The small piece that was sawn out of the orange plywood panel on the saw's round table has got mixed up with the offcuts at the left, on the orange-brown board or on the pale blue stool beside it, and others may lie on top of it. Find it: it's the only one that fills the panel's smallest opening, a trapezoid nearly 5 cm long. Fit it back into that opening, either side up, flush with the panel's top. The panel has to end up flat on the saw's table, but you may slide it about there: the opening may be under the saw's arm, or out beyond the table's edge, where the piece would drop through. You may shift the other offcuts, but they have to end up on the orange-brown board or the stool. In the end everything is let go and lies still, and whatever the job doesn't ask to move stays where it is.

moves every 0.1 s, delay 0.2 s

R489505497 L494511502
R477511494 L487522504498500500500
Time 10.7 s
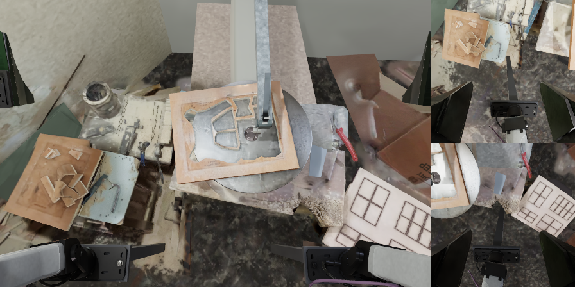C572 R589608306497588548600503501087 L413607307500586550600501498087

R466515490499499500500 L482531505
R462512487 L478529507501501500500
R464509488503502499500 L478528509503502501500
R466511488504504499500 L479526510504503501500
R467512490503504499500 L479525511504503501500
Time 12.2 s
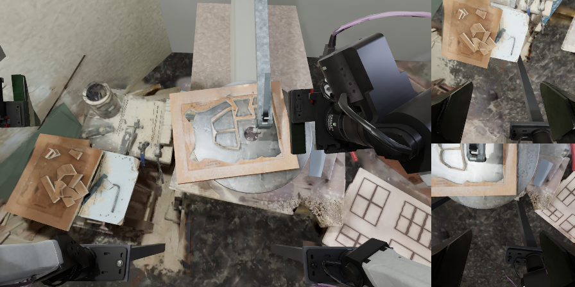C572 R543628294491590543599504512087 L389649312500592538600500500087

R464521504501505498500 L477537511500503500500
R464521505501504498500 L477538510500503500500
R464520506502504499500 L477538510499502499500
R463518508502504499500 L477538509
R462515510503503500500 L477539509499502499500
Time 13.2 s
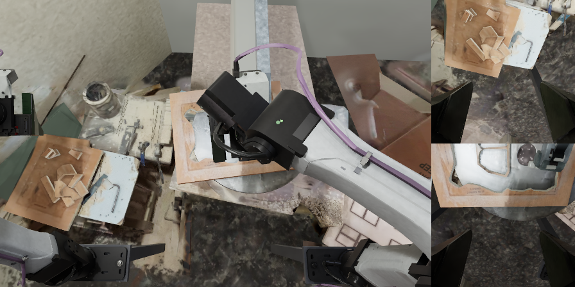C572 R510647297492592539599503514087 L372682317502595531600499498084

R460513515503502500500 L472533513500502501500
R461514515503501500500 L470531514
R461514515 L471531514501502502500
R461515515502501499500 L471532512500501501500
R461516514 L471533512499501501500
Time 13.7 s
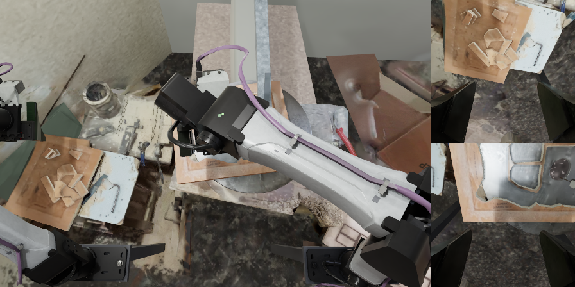C572 R495653301491592539599503514087 L365696320502596528600498498080

R466520515502500498495 L471534510498501501494
R472525515501500497500 L472535508498501501494
R479530517501500497500 L472536507498501501494
R482533520501501497500 L472536505497501501500
R489533521 L471537504497501501500
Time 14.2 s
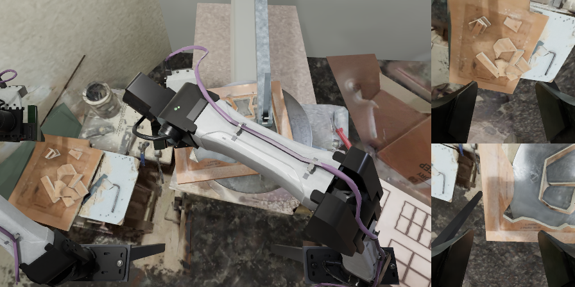C572 R481662307490592538599504516083 L356710324503596526600498497074

R493532523 L472537503496501501500
R497520517 L475539502495501501500
R500509514 L478541500495501501500
R501502510 L482542497495501500495
R501501507 L486543494495501499495
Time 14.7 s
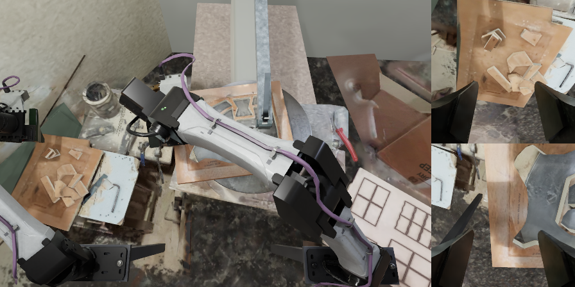C572 R478673312492592538599503515083 L347725329502597526600499497073

R502501506 L490530492495500499500
R502501505 L492527491496500499500
R502501505 L494524492496500500500
R503502504 L493525494
R504503502 L495523492497500500500
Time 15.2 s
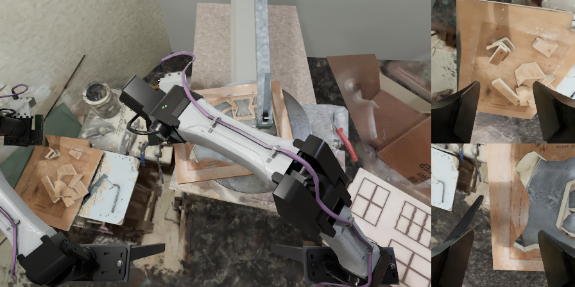C572 R477673313490592539599504515083 L344737329502597524600499496068

R504502501 L496521492
R503501500 L496517493
R503501499 L494515495
R502500499 L494515494
L494515494
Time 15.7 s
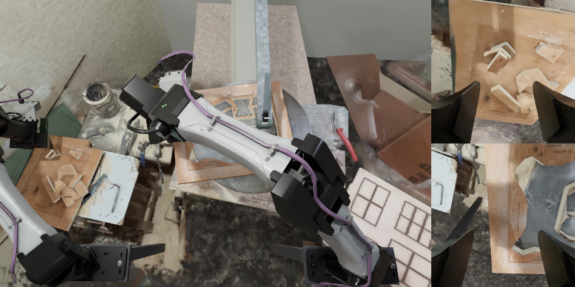C572 R477673314492591540599502515083 L344744328503597522600498496068

L495515494
L495515493
L495512493
L495509493
L495506493
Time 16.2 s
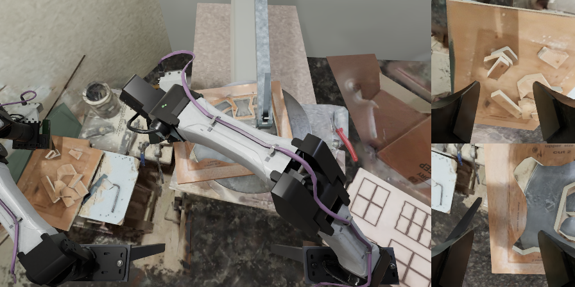C572 R477673314492591540599502515083 L344748329503597523600498496068

L495505494
L495505493
L495505493
L497505493
L499504494
